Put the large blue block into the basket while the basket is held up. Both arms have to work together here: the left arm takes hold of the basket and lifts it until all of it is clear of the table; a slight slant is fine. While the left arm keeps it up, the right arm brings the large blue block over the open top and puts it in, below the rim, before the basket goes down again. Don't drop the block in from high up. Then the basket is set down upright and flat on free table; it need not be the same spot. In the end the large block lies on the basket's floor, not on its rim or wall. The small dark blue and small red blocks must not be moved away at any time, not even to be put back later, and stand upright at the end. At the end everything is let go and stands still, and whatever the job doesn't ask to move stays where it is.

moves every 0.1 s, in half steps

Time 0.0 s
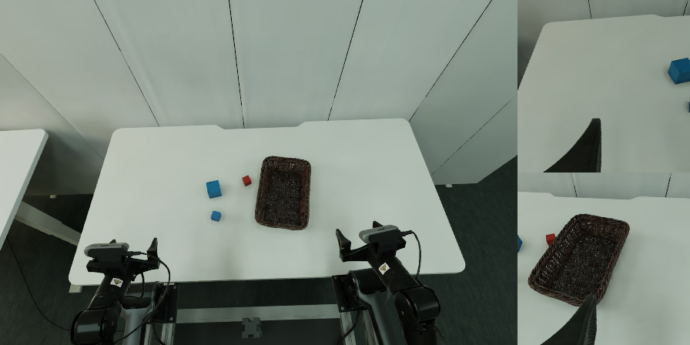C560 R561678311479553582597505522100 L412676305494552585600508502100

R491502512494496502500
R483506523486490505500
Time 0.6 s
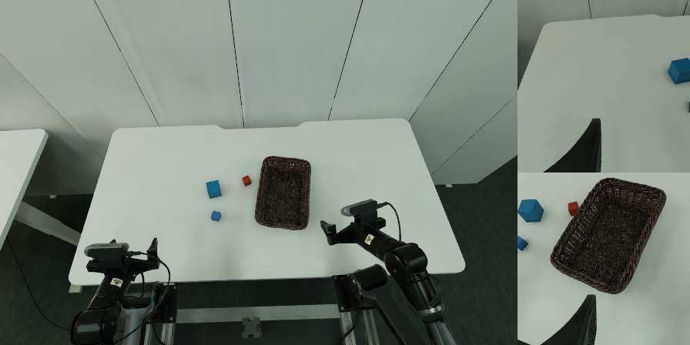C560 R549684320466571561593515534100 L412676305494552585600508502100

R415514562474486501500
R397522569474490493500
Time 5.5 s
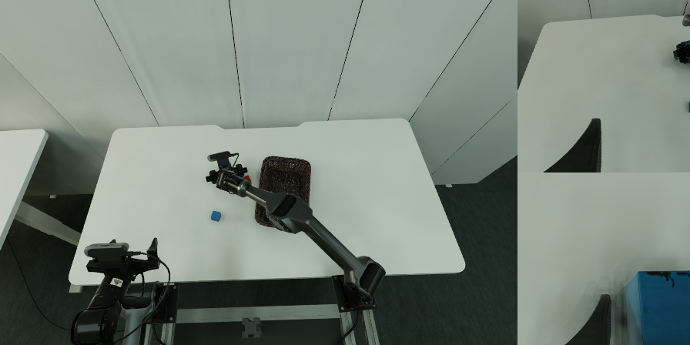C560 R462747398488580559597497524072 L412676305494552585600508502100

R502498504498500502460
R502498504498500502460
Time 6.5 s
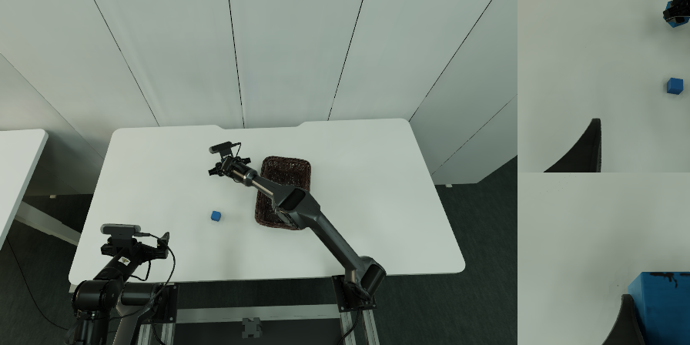C560 R466735400483585550593498535050 L421684313511570571599497488100

R555424530490458502490 L622540596453530470500
R559430531494456504490 L632536596459522472460
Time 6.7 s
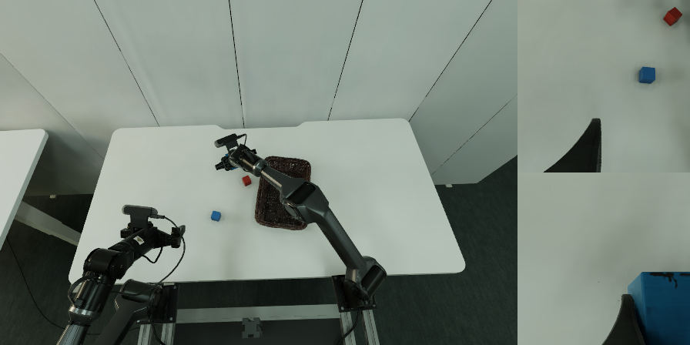C560 R471731403477587544589500546050 L431688321522579557597488479093

R561430531498456506490 L632538596463516478460
R565430529502456510490 L640542592467510481470
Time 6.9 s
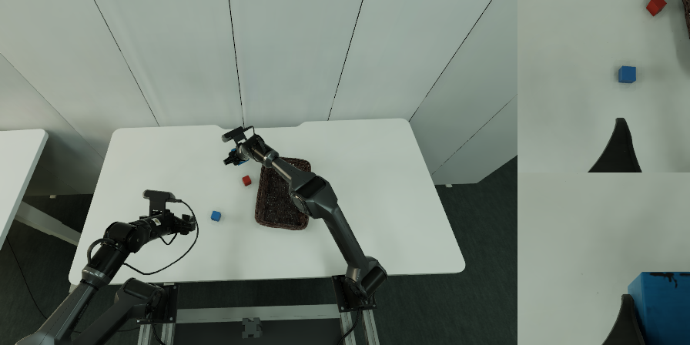C560 R478726405471588539583502556050 L441692328529584546595481476062

R565428527503456512490 L642546588471506483488
R569428525507456514490 L642552584475504487500
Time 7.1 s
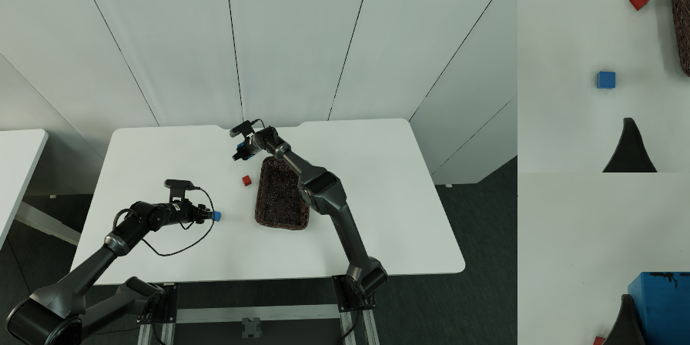C560 R483722408464587534575505566050 L452698335532587537594476476055

R571430523509458514490 L640560582476502489500
R573432517513458517490 L639564578480500489500
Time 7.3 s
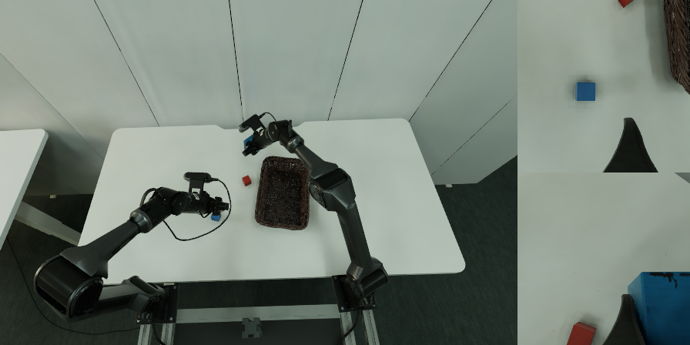C560 R490717410456584531567507574050 L463704342534589529593472477055

R573432515517458519490 L639570574480498489500
R573432513521458523490 L633578570482496491500
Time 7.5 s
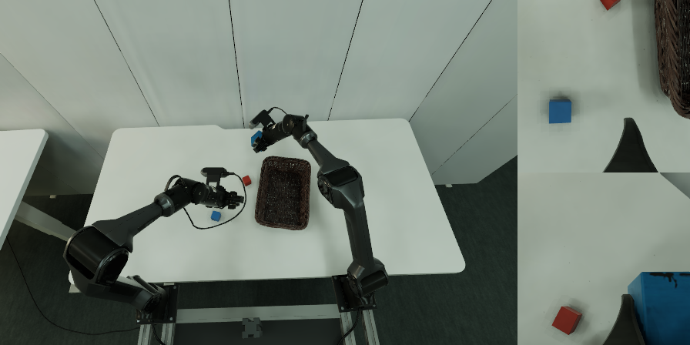C560 R497713411448581528557508582050 L474710348535591524593470478055

R572430511525460525490 L629582566482496491500
R558440509525468523490 L604570553486494493500
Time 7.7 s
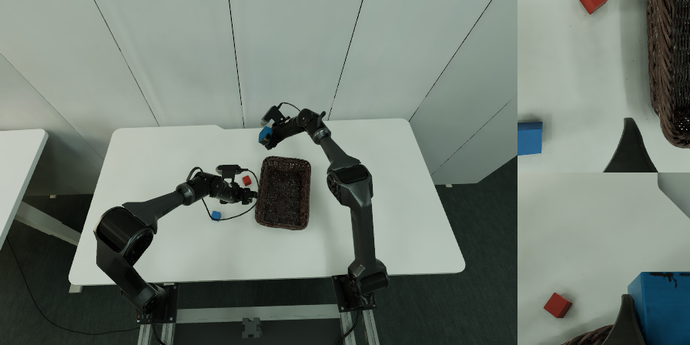C560 R503708413440575527548507588050 L483718353536591519593468480055

R542448504521476519490 L580556540490496494500
R518464499513484513490 L549530522494496496500
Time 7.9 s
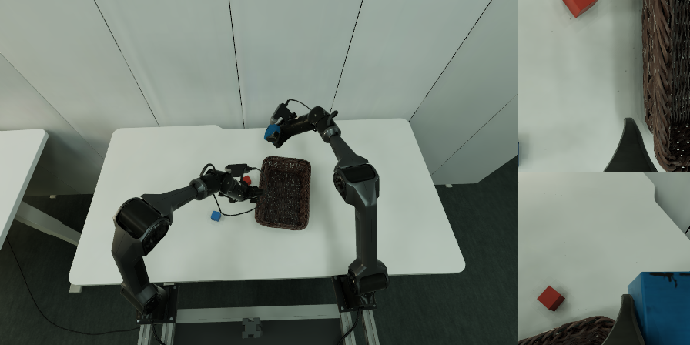C560 R507705414435571528542503591050 L489723356536592517593467482055

R500474494508492506490 L528512511
R492480494504496504490 L516500505
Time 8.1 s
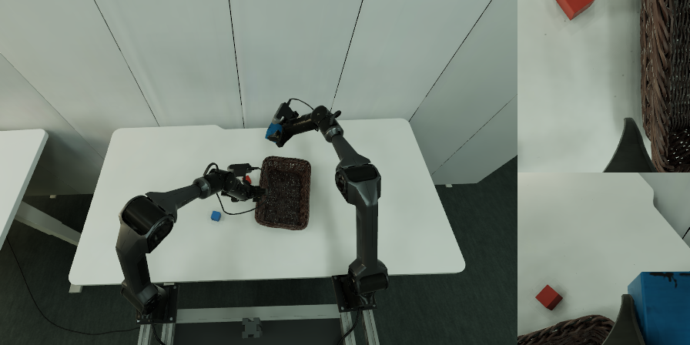C560 R508705414434570528541503591050 L490724356537592516592466482055

R492482494 L512498503
R492482496 L510498502
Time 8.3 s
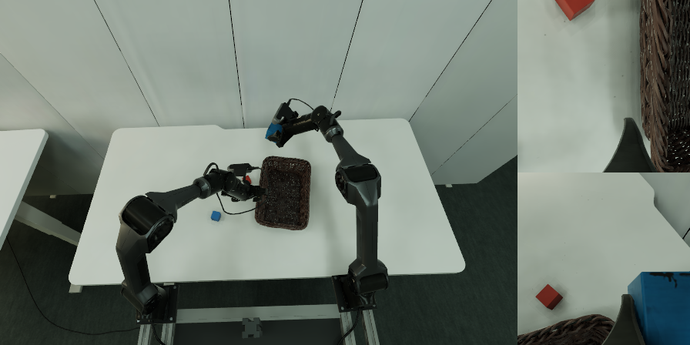C560 R508705414434570528541502591050 L490724357537592516592466482055

R492482496 L510498502
R492486496 L508500502
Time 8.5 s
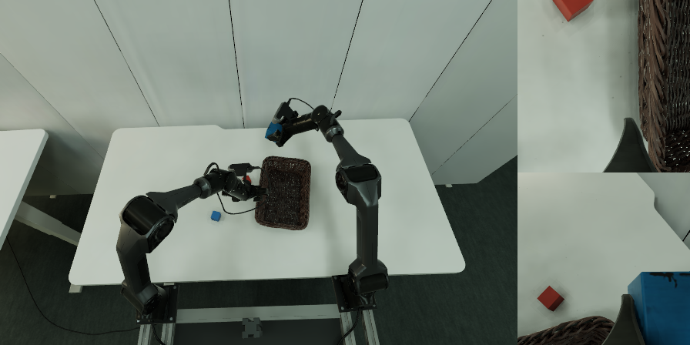C560 R507703414433569528541502591050 L491724357537591516592466483055

R494490496 L506500500
R496496498
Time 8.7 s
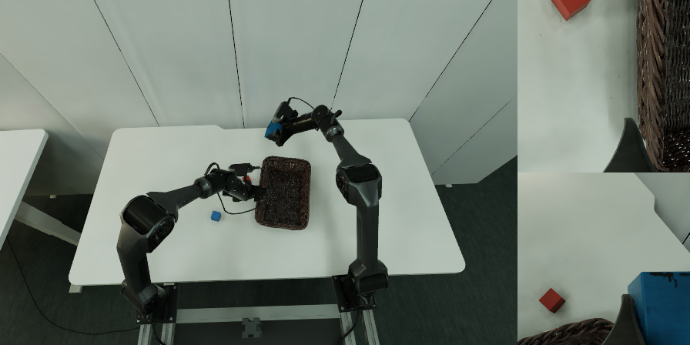C560 R507702414433568528540502591050 L491724357537591516592465483055

hold
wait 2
L506512506
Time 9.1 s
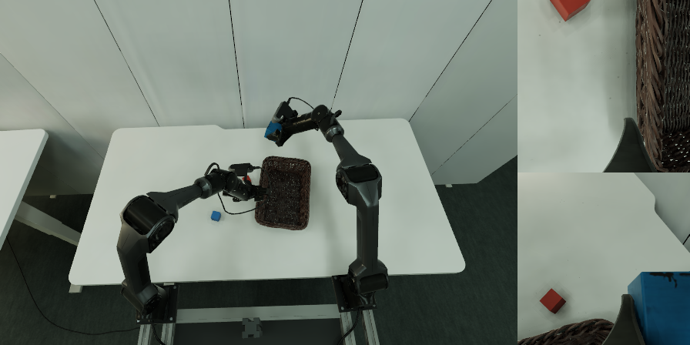C560 R507702413433568528540502592050 L491724357537591516592465483055

L510524510
L519550519
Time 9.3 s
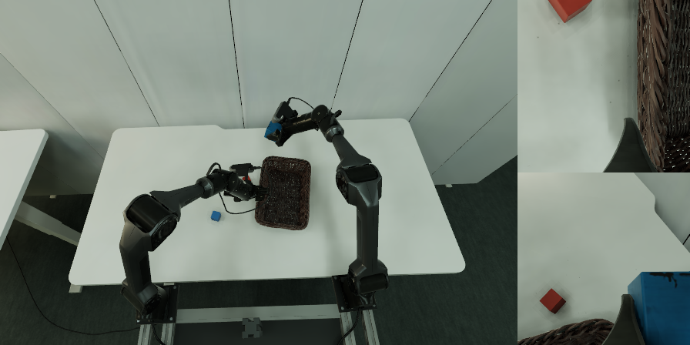C560 R507702413433568528540502592050 L492726358537591517592465484055

L529572523
L533580521
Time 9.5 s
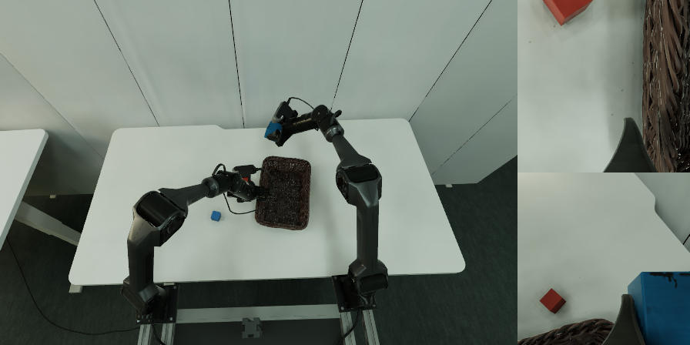C560 R507702413433568528540502592050 L495733360537591516592465485055

L531576519
L523554513
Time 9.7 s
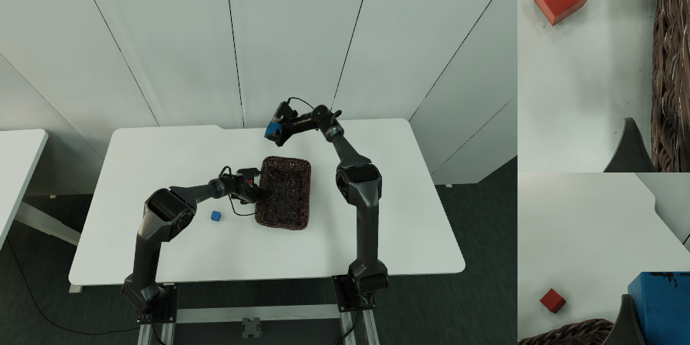C560 R507702413433568528540502592050 L497740361537592516593465485055

L518536511
L510516506
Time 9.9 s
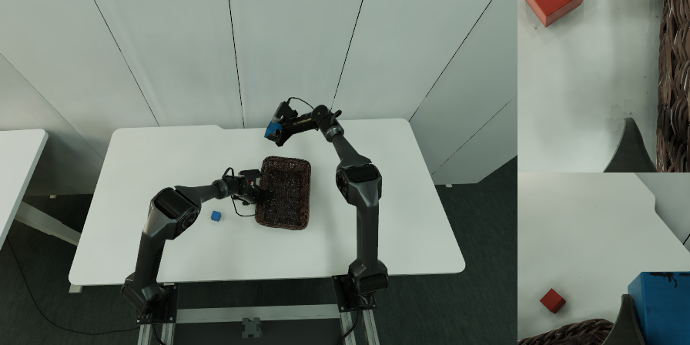C560 R507702413433568528540502592050 L498743362537591516593465485055

L506506504
L502500502502504500460
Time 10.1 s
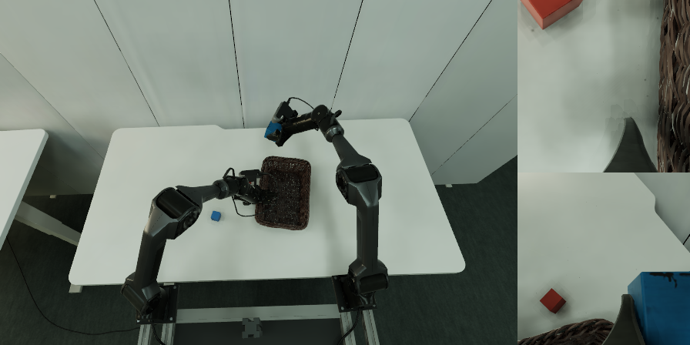C560 R507702413433568528540502592050 L499743362537591516592465485048

L502498500502504500460
L500500500502504500460
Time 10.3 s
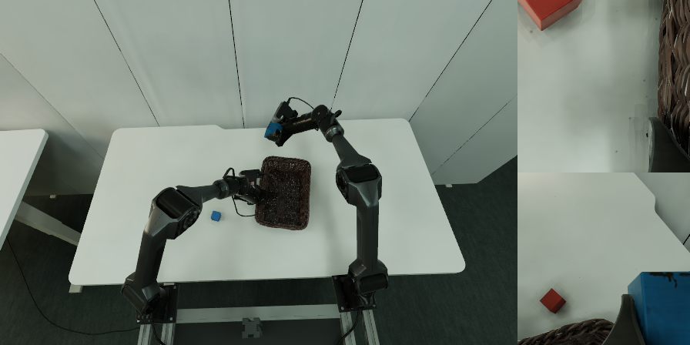C560 R507702413433568528540502592050 L499743362537591516592465484016

L500500500502504500479
L498500498502502500490
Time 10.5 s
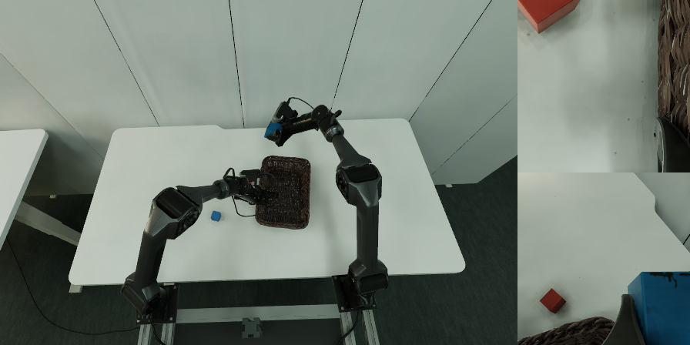C560 R507702413433568528540502592050 L499743362538591517592465484010

L498498498500502500490
L498482500500500500490
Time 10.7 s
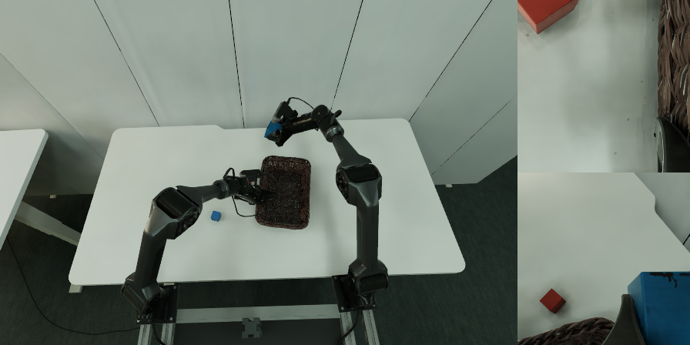C560 R507702413433568528540502592050 L499743362538591516592465483010

L498466500
R502502492500498498490 L496436498
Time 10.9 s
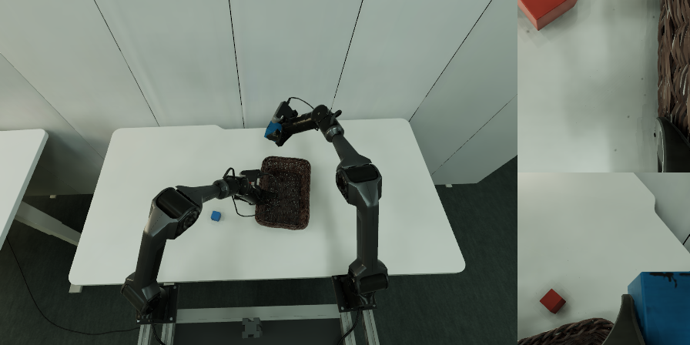C560 R507702413433568528540502592050 L499742361537592515592465484010

R505504486 L498406500
R516508447496490492490 L500406504
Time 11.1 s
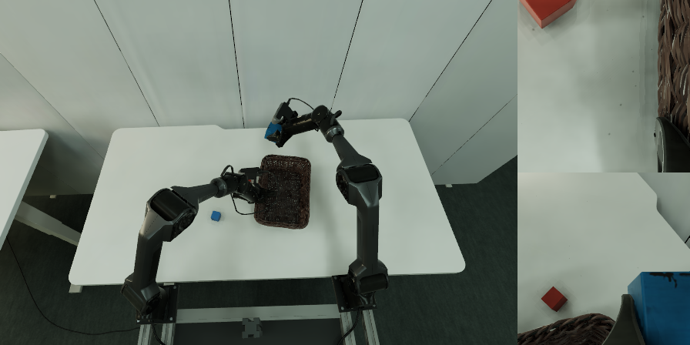C560 R507703412433569527539503592050 L498736361537592515592466484010

R528508411495482486490 L502418508
R540504376495474482490 L502446508
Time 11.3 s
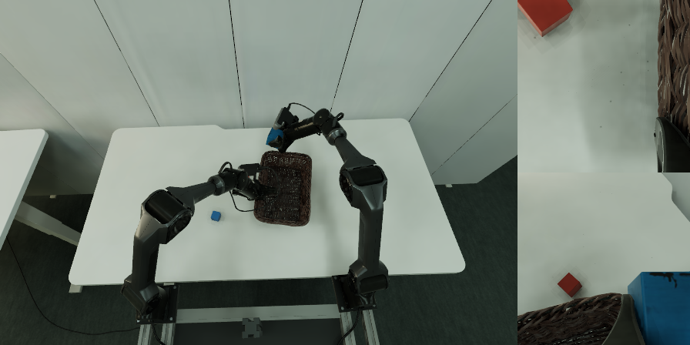C560 R508703403434572521534504594050 L498732361537592515592465483010

R551502354497468480490 L502466506
R552510358497470480490 L502474506
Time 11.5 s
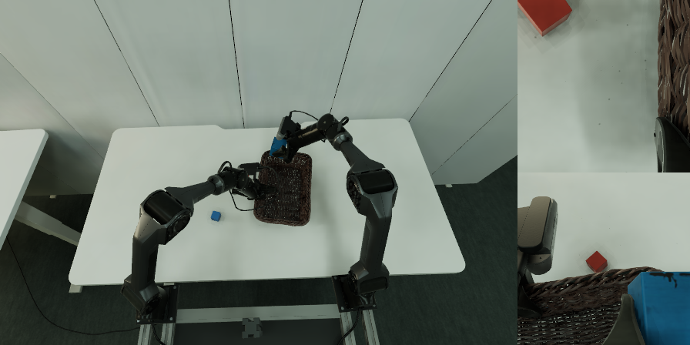C560 R511703391435575514526504597050 L498731361537592515592466483010

R552520370499472482490 L504476506
R538520414499482488490 L504476508
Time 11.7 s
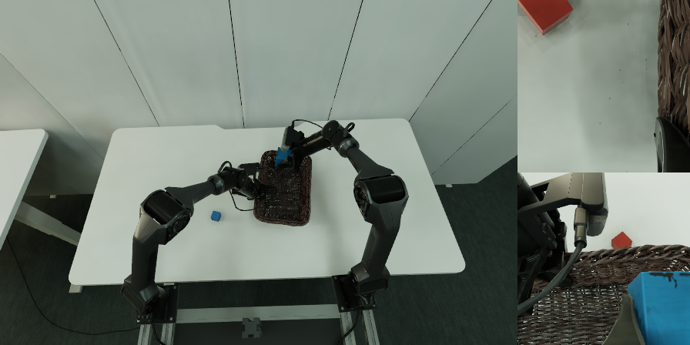C560 R515704381438578509519503598050 L498731361537592515593466484010

R526518449500488492490 L504474508
R517512479500496494490 L504478508
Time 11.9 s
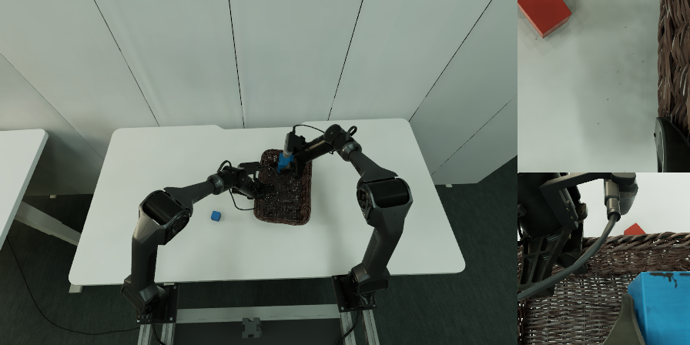C560 R516704377438578507516503599050 L498729361537592515592465484010

R512508491 L504486506
R512506495 L502494502
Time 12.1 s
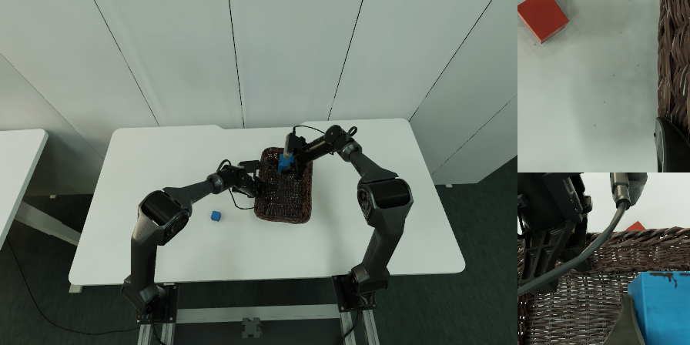C560 R516705377439579507515503599050 L499728362538591516592465483010

R512506497
R512506497
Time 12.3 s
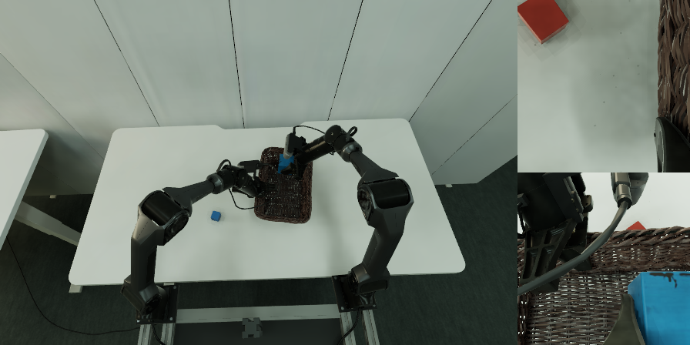C560 R516705376439579507515503599050 L499728362538591516592465484010

R510506496
R508504498
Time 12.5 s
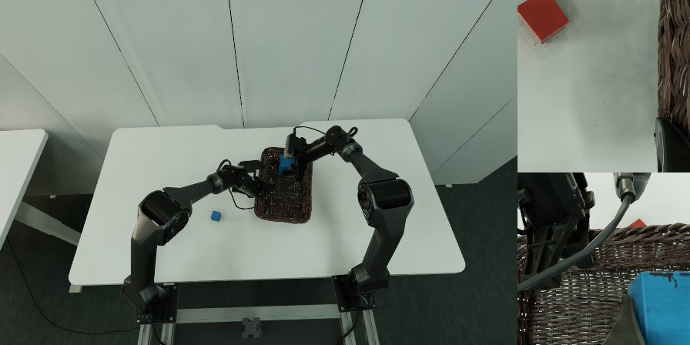C560 R517705376439579507515503599050 L499728362538591516592465484010

R506502500
R504500502
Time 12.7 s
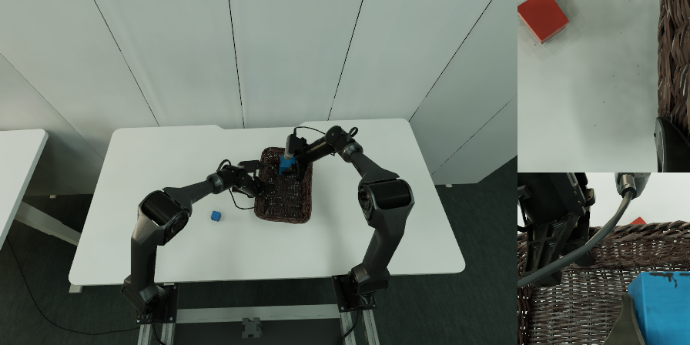C560 R517705376440579507515503599050 L499728362538591516592465484010

hold
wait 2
R500514502500498502490
